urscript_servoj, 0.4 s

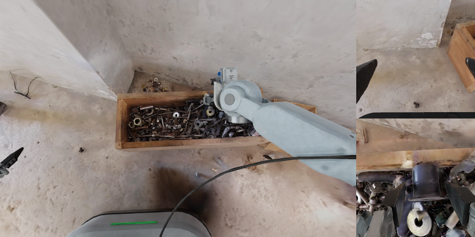R joints -8 27 -57 97 110 -29 39, 489 -319 215, 37 0 -93, 1 -100 0, 51. L joints 116 -75 -72 -137 -20 32 38, 308 324 398, 80 -22 -56, -27 -96 0, 101. Camera 227 -158 868, 27 -1 -96, -5 -100 0
servoj([-0.1332, 0.4711, -0.9962, 1.7014, 1.9159, -0.4985, 0.6752]) # right
rq_move(127) # right
servoj([2.0190, -1.3149, -1.2532, -2.3836, -0.3532, 0.5628, 0.6554]) # left
rq_move(0) # left

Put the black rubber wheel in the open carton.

servoj([-0.1396, 0.4917, -1.0036, 1.6702, 1.9030, -0.4901, 0.6596]) # right
rq_move(125) # right
